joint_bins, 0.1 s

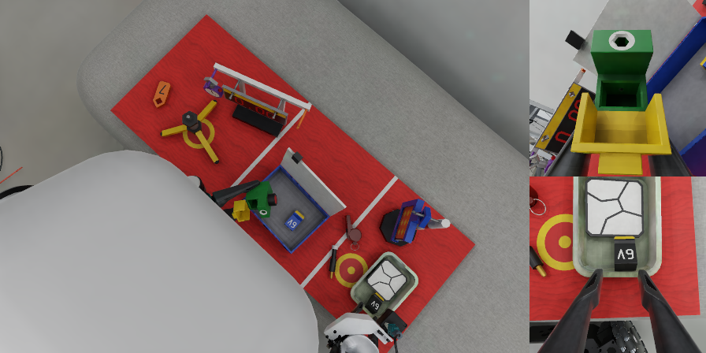R joints 18 -33 4 -25 31 -17 43, 201 -236 53, 61 -1 -80, -2 -100 -1, 32. L joints 10 18 -39 -16 52 20 12, 212 50 119, 95 -31 -4, -23 -57 -79, 28. Camera 168 -14 795, 11 11 -99, 69 -72 0

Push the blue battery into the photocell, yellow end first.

122 129 136 111 119 111 156 203 132 143 135 110 98 108 127 0
